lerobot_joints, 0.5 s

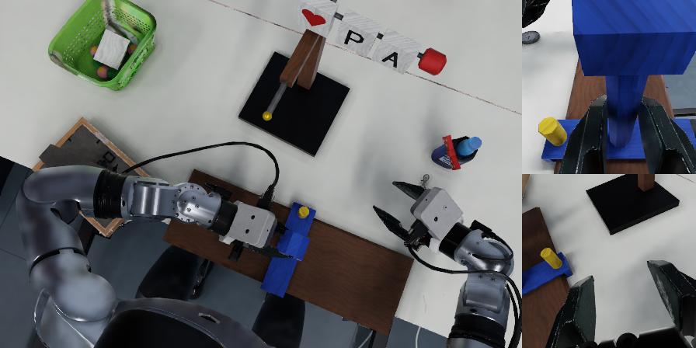R joints -41 -75 49 25 57 -18 63, 305 -178 93, 30 83 -47, 95 -32 3, 45. L joints -50 53 -64 -32 -51 19 -16, 181 -64 82, 0 -93 -37, -100 0 0, 20. Camera 133 -37 833, 18 7 -98, 37 -93 0
{"right_j1.pos": -41.1, "right_j2.pos": -74.5, "right_j3.pos": 48.8, "right_j4.pos": 24.6, "right_j5.pos": 57.3, "right_j6.pos": -18.4, "right_j7.pos": 62.9, "right_grip.pos": 55, "left_j1.pos": -49.9, "left_j2.pos": 53.3, "left_j3.pos": -64.2, "left_j4.pos": -31.6, "left_j5.pos": -50.6, "left_j6.pos": 18.8, "left_j7.pos": -16.0, "left_grip.pos": 24}

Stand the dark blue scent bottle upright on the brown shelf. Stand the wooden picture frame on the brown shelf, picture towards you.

{"right_j1.pos": -37.6, "right_j2.pos": -79.8, "right_j3.pos": 45.8, "right_j4.pos": 22.8, "right_j5.pos": 65.3, "right_j6.pos": -14.1, "right_j7.pos": 53.0, "right_grip.pos": 55, "left_j1.pos": -55.6, "left_j2.pos": 64.0, "left_j3.pos": -55.7, "left_j4.pos": -30.8, "left_j5.pos": -61.9, "left_j6.pos": 19.5, "left_j7.pos": -27.1, "left_grip.pos": 0}
